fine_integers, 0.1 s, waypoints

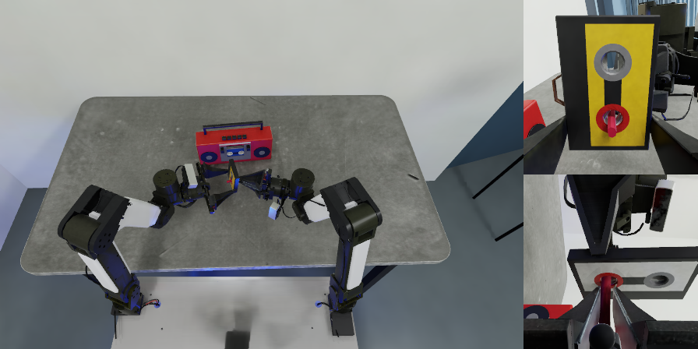R 316 -10 180, 20 98 4, -3 -3 100, 9. L 313 27 177, 32 -94 -5, -94 -32 -14, 64. Camera -199 -42 981, 56 -3 -83, -1 -100 3
31636,-984,18017,1769,20628,21427,921,31279,2663,17718,14394,-11878,15163,6391

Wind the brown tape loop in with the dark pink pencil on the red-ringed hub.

31345,-952,17865,1677,20594,21477,0,31114,2669,17861,12696,-15085,17702,2313
